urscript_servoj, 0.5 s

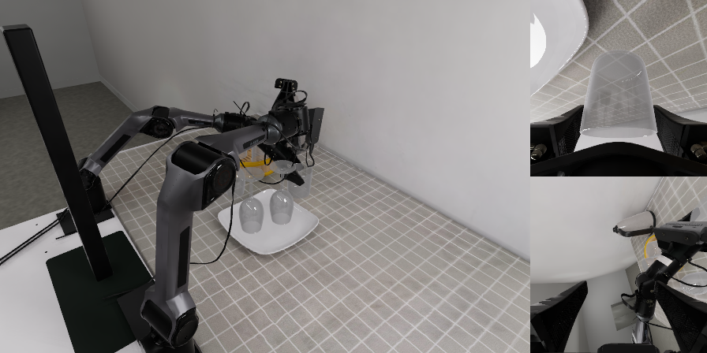R joints 13 103 -95 75 47 16, 461 -32 330, 49 83 -26, -28 -14 -95, 99. L joints -29 141 -124 -16 35 23, 556 -27 83, 52 -45 -72, 65 76 -1, 80. Camera -98 -715 684, 50 67 -54, 80 -60 1
servoj([0.2221, 1.8057, -1.6567, 1.3053, 0.8139, 0.2873]) # right
rq_move(3) # right
servoj([-0.4986, 2.4526, -2.1638, -0.2847, 0.6133, 0.4035]) # left
rq_move(51) # left

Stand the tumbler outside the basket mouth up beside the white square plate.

servoj([0.2282, 1.8230, -1.6681, 1.2942, 0.8099, 0.2619]) # right
rq_move(1) # right
servoj([-0.4978, 2.4579, -2.1384, -0.2973, 0.5744, 0.4187]) # left
rq_move(66) # left
